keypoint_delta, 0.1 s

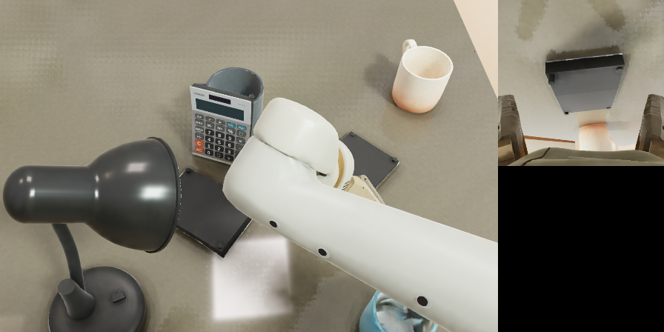R 135 611 424, 36 81 45, -70 -9 71, 136. Camera 671, 0 81 59, 100 0 0

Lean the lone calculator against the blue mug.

R497507502507498498496502501
